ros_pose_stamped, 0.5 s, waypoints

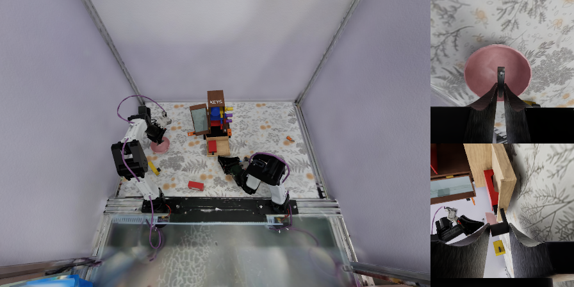R 260 -13 39, 88 39 -27, -25 -10 -96, 33. L 356 355 91, 26 -21 -94, -60 -80 1, 9. Camera -173 -1 957, 51 2 -86, 1 -100 -2
right_pose: {position: {x: 0.2598, y: -0.0131, z: 0.0393}, orientation: {x: -0.664, y: 0.439, z: -0.328, w: 0.508}}
right_gripper: {position: 0.0327}
left_pose: {position: {x: 0.3557, y: 0.3547, z: 0.0913}, orientation: {x: 0.935, y: -0.311, z: 0.161, w: 0.061}}
left_gripper: {position: 0.0094}

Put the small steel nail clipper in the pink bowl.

right_pose: {position: {x: 0.2588, y: -0.0121, z: 0.0373}, orientation: {x: -0.668, y: 0.438, z: -0.325, w: 0.506}}
right_gripper: {position: 0.0000}
left_pose: {position: {x: 0.3539, y: 0.3601, z: 0.0326}, orientation: {x: 0.935, y: -0.311, z: 0.157, w: 0.062}}
left_gripper: {position: 0.0000}
